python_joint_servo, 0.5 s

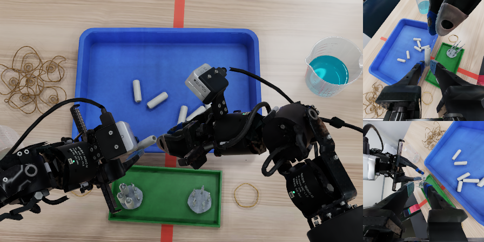R joints 22 28 -34 82 74 26 -60, 272 -1 166, 5 82 -56, 65 -46 -61, 21. L joints -21 -49 62 96 -27 -12 13, 268 45 122, 43 -65 -63, -88 -45 -14, 12. Camera 53 -39 900, 32 2 -95, 7 -100 0
right.servo_j([0.376, 0.488, -0.592, 1.439, 1.285, 0.448, -1.048])
right.gripper.move(0.021)
left.servo_j([-0.359, -0.849, 1.079, 1.670, -0.476, -0.209, 0.231])
left.gripper.move(0.012)

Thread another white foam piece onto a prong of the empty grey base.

right.servo_j([0.370, 0.487, -0.591, 1.439, 1.282, 0.449, -1.050])
right.gripper.move(0.020)
left.servo_j([-0.303, -0.872, 1.090, 1.696, -0.411, -0.165, 0.110])
left.gripper.move(0.008)
